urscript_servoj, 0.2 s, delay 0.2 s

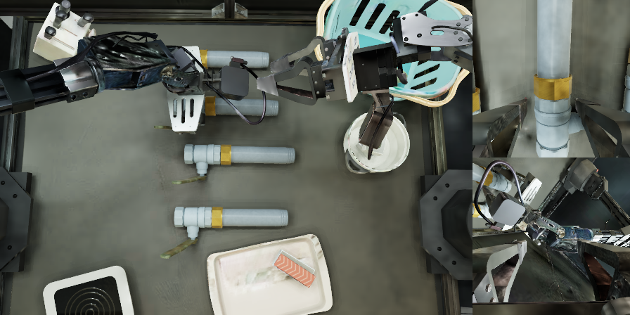R joints -41 -10 28 66 42 148, 197 -60 268, -4 88 -47, -62 34 70, 58. L joints 30 25 7 -7 49 37, 229 59 21, -1 -20 -98, -100 0 1, 52. Camera 15 -5 734, 15 -2 -99, 1 -100 2
servoj([-0.7230, -0.1804, 0.4880, 1.1527, 0.7246, 2.5786]) # right
rq_move(26) # right
servoj([0.5285, 0.4367, 0.1234, -0.1268, 0.8534, 0.6520]) # left
rq_move(51) # left

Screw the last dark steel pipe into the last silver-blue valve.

rq_move(24) # right
servoj([0.5256, 0.4447, 0.1265, -0.1330, 0.8434, 0.6570]) # left
rq_move(50) # left
